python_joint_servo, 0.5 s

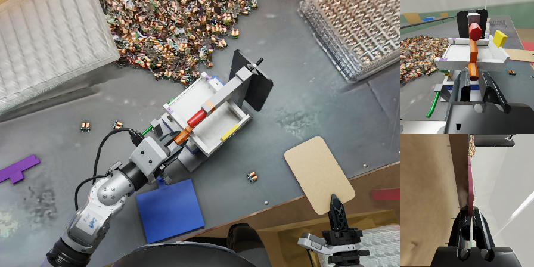R joints 5 -37 34 51 -50 -17 -78, 175 -285 2, 99 12 1, -1 0 100, 5. L joints -2 37 -16 -30 -19 22 -16, 277 45 105, 69 -68 -26, -72 -69 -10, 16. Camera 107 3 718, 28 0 -96, 2 -100 0
right.servo_j([0.090, -0.654, 0.587, 0.898, -0.871, -0.297, -1.354])
right.gripper.move(0.005)
left.servo_j([-0.042, 0.652, -0.283, -0.518, -0.329, 0.380, -0.275])
left.gripper.move(0.016)

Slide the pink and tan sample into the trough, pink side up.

right.servo_j([0.265, -0.772, 0.526, 0.546, -0.820, -0.196, -1.195])
right.gripper.move(0.000)
left.gripper.move(0.000)
